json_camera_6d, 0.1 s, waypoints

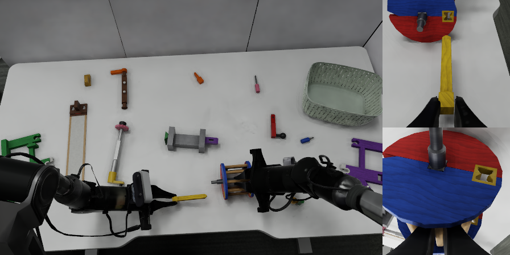R 123 132 797, -50 17 85, 9 99 -14, 7. L -52 184 817, 87 13 48, 10 90 -42, 11. Camera 861, -2 -43 -90
{"right": {"position": [0.123, 0.132, 0.797], "rotation": [0.860, -0.004, 0.511, 0.090, 0.986, -0.143], "gripper": 0.007}, "left": {"position": [-0.052, 0.184, 0.817], "rotation": [0.487, -0.412, -0.770, 0.100, 0.902, -0.420], "gripper": 0.011}}

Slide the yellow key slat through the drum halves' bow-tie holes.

{"right": {"position": [0.126, 0.139, 0.802], "rotation": [0.867, 0.004, 0.498, 0.093, 0.981, -0.169], "gripper": 0.000}, "left": {"position": [-0.052, 0.184, 0.817], "rotation": [0.488, -0.412, -0.770, 0.100, 0.902, -0.419], "gripper": 0.000}}
